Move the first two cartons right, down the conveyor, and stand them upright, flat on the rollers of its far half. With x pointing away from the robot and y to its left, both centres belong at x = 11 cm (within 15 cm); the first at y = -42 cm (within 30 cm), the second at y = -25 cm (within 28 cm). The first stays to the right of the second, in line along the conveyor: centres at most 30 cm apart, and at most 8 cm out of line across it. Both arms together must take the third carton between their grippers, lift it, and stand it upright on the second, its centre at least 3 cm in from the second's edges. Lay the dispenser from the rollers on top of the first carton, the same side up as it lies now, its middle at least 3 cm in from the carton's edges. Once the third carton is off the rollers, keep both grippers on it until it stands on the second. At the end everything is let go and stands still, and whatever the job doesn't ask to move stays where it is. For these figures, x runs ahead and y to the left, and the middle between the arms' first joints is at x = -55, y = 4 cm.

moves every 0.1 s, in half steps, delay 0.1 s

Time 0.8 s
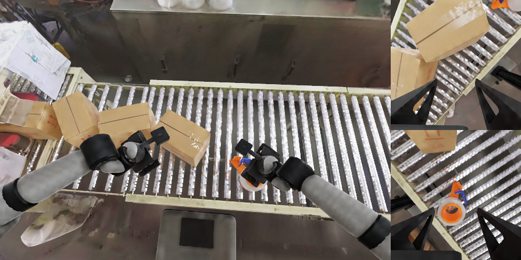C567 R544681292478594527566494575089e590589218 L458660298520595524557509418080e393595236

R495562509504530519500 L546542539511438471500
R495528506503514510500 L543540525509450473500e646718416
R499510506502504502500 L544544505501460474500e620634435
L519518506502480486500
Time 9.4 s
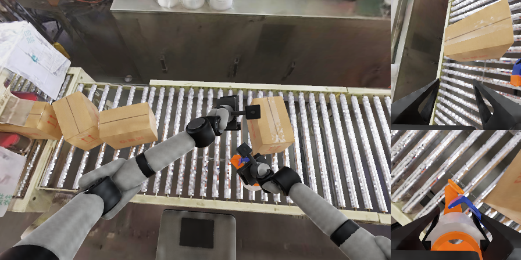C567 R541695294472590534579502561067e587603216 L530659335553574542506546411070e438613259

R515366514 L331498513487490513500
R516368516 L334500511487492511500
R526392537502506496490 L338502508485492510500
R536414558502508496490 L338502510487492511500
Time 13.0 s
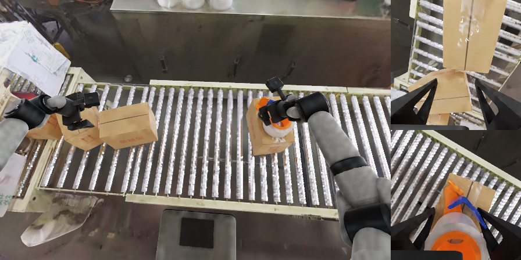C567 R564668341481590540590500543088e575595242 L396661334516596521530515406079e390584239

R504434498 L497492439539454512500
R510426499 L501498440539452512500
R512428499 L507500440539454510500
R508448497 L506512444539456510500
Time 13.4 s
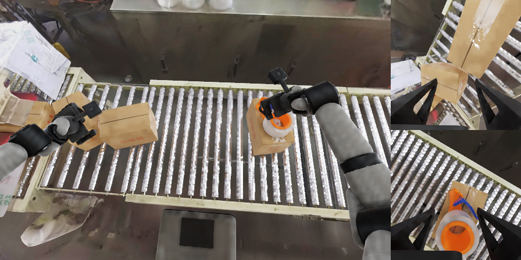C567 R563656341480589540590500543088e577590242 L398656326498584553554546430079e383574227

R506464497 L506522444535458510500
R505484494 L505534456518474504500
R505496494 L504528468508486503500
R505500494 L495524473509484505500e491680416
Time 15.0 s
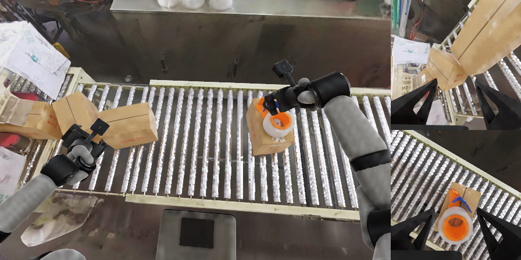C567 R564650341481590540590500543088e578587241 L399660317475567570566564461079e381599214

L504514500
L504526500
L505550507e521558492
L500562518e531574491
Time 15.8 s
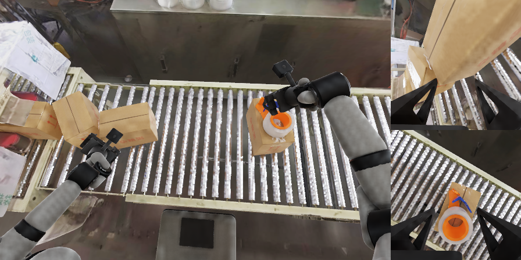C567 R564650341481590540590500543088e578587241 L402682317476569568566563460079e389614214

L524530537502506498500e540552506
L536524534497512492500
L542518541492520485500
L543510547490526483500
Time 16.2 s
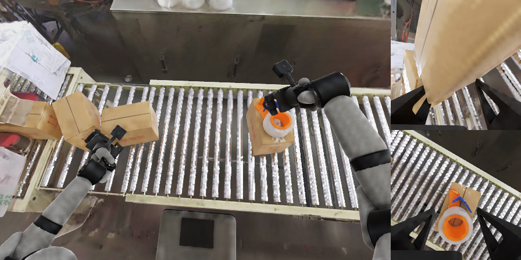C567 R564650341481590540590500543088e578587241 L402687325477568570564565458081e394621217

L541508549490530483500
L541508549490532485500
L545506551488534485500
L550502556488536485500
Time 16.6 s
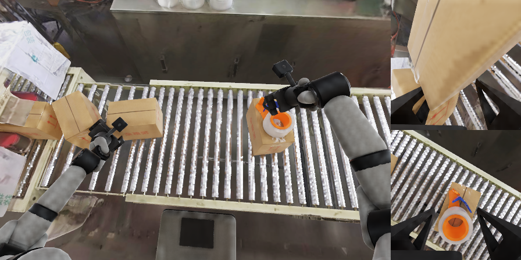C567 R564650341481590540590500543088e578587241 L406688334497575567561554442081e394617224

L558494559488536485500
L562490561489534487500
L572490558489534487500
L583488554489534487500
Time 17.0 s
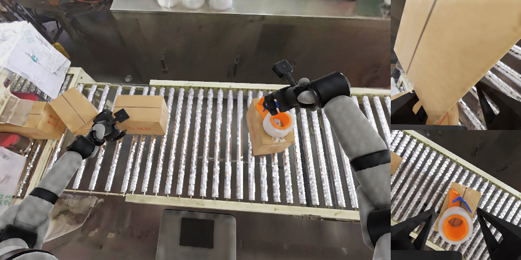C567 R564650341481590540590500543088e578587241 L412689343516581556551542425081e398614234

L594486545487532488500
L602484538487530488500
L611484529489526489500
L612486521491524489500
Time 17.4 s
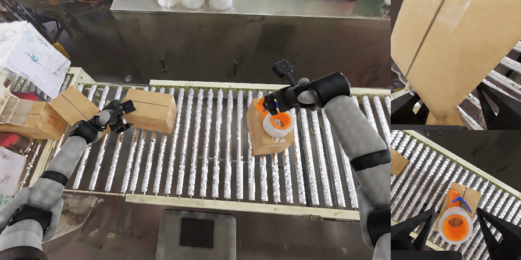C567 R564650341481590540590500543088e578587241 L421689349529585544540530414081e405613244

L609486512491520491500
L604488506491518493500
L602488501493516493500
L603490496495514493500
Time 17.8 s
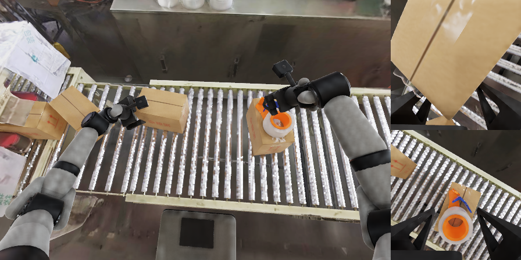C567 R564650341481590540590500543088e578587241 L436688351536587534534522408081e411612249

L602490489495510493500
L606490484497508494500
L611490478497504494500
L611488478499500492500
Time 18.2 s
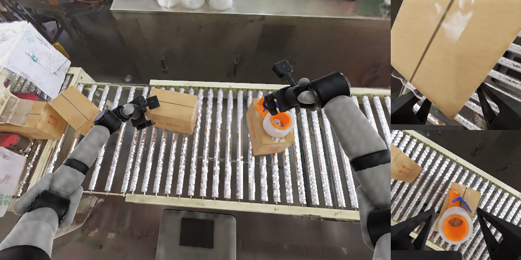C567 R564650341481590540590500543088e578587241 L447688348536588530533518407081e413613250

L607488476501498492500
L602490473501498492500
L602492471501496494500
L602492469501496494500
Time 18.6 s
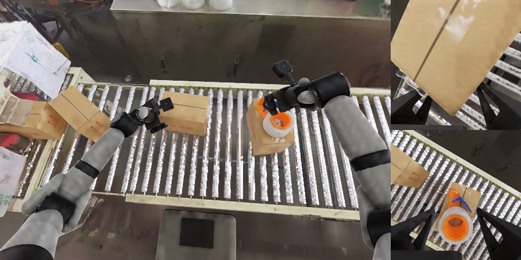C567 R564650341481590540590500543088e578587241 L460687344535588532538518409081e415616249

L607490466501496492500
L607490462501494492500
L605490462501492492500
L603492461501490492500
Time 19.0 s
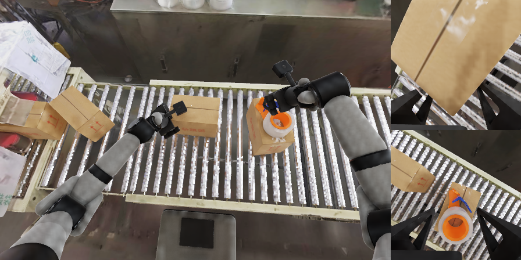C567 R564650341481590540590500543088e578587241 L472687339531588536546519413081e419621248

L601492461501490492500
L603490459501488492500
L603490459499488492500
L603488459499488492500
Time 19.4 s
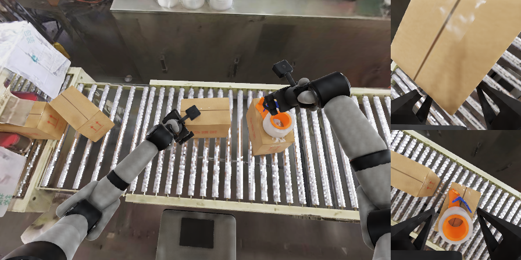C567 R564650341481590540590500543088e578587241 L484687333526588540557519420081e427627246

L601488463501486492500
L599486465503484492500
L588484470503488492500
L576482472503492494500
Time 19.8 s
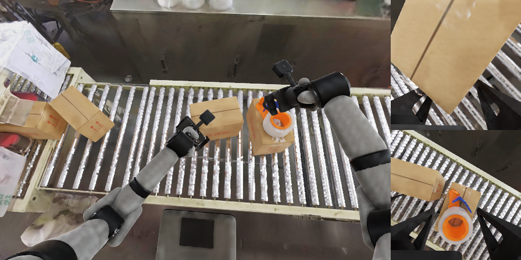C567 R564650341481590540590500543088e578587241 L497687327521588543567518429081e438633242

L545480477503496494500
L520480480
L504484484
L494492485
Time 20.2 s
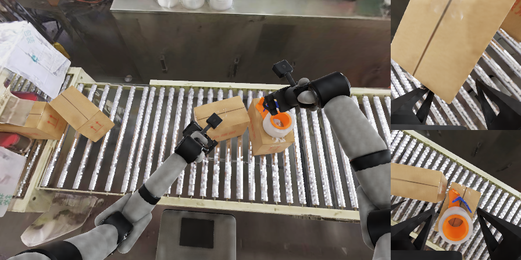C567 R564650341481590540590500543088e578587241 L502685323522587544570517431081e443636239

L495498487
L499502492
L503504494
L502502496
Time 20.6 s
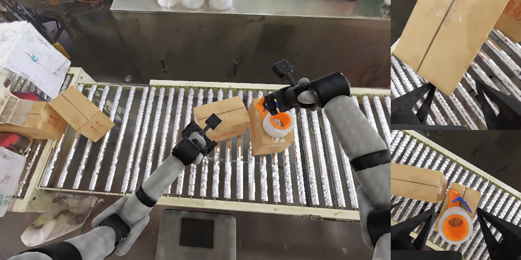C567 R564650341481590540590500543088e578587241 L502684322524586545570517431081e441637238

L502502496
hold
hold
hold
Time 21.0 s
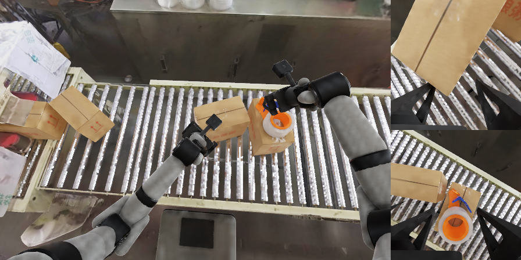C567 R564650341481590540590500543088e578587241 L502684321524586545570517431081e441637238

hold
L498482500500500500505
L496466498500500500505
L490430499502500500500
L482406502502502502500
L452404515499506510500
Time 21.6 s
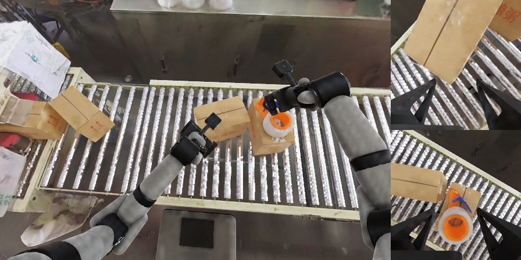C567 R564650341481590540590500543088e578587241 L500676319523587543570516431085e439635240

L425418522494510515500
L385444535491514525500
L366460543490516531500
L352476550490516535500
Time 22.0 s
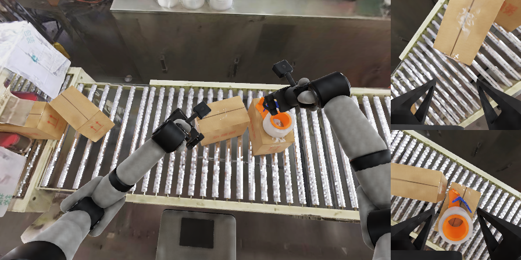C567 R564650341481590540590500543088e578587241 L486663322517592535562518423085e426621249

L350488547488518535500
L348488547486516535500
L346482549488516533500
L351480552490516533500
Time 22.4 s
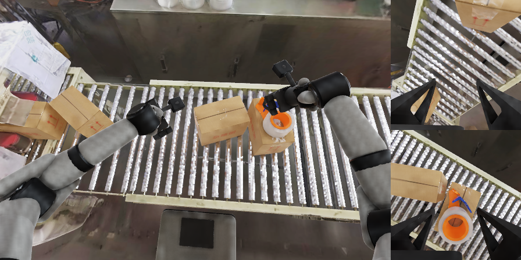C567 R564650341481590540590500543088e578587241 L458664329499597523546521414085e412596256

L351480552490518533500
L353482550488518533500
L353482550488518533500
L360488547488516533500
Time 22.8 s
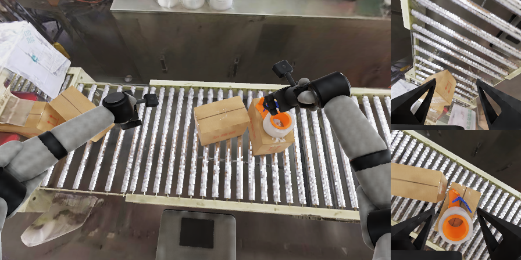C567 R564650341481590540590500543088e578587241 L429663337480597514530520406085e410581258

L369496542488518531500
L387510536487518527500
L400516531487516525500
L431514526492510517500
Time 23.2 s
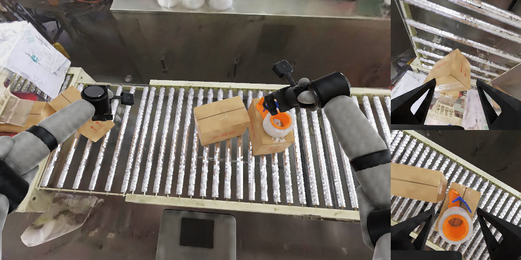C567 R564650341481590540590500543088e578587241 L401664344461592509515516402085e413579259

L460516516495508511500
L487512507495506506500
L503504506
L502496504
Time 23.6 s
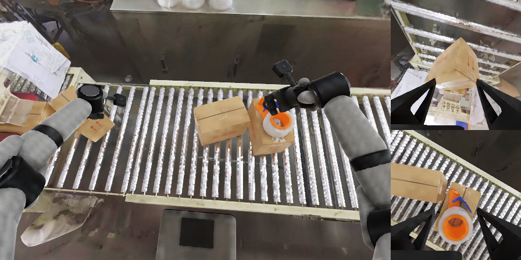C567 R564650341481590540590500543088e578587241 L394667346455589508509513401085e417582262

L500496504
L500496502
L498496502
hold
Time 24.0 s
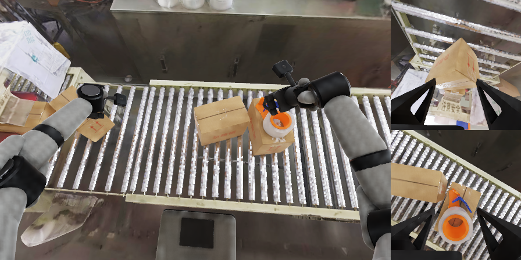C567 R564650341481590540590500543088e578587241 L394667347455589507509513401085e417582262

hold
hold
hold
L498510500
L496522500
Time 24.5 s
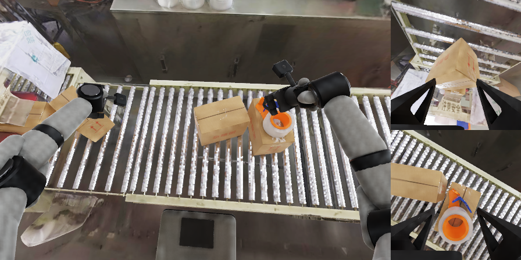C567 R564650341481590540590500543088e578587241 L394667347455589508509513401085e418583262

L492548495
L495570493
L495572487
L494566483
